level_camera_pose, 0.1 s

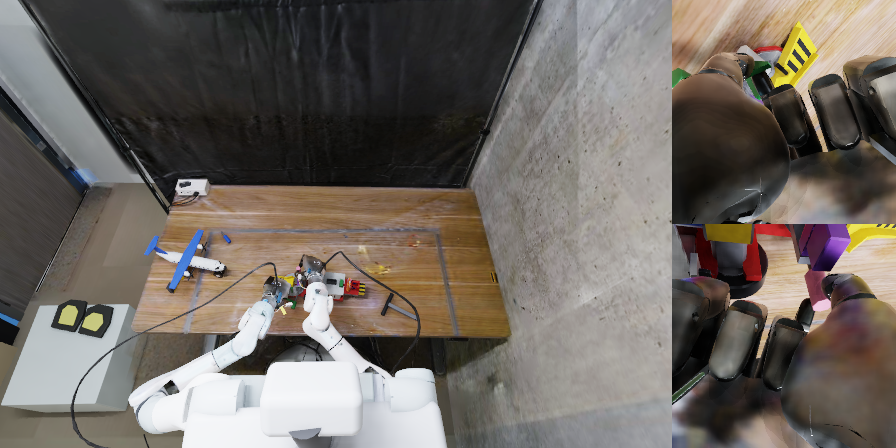R -127 1294 638, -46 86 22, -43 1 -90, 15, tips -25 -149 236, -24 -172 237, -7 -144 142, 13 -146 138, 32 -150 128. L -180 1308 521, -9 99 8, 3 -8 100, 3, tips -27 162 225, -30 174 227, -12 152 144, 5 158 133, 24 162 123. Camera 1373, 2 83 55, 100 -2 0
R468823409454586522457501410015t500500500i500500500m500500500r500500500l500500500 L455827380491599508503492600003t500500500i500500500m500500500r500500500l500500500

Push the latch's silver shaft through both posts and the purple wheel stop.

R469823410454586523457501410000 L455827381491599509502491600000i500499500
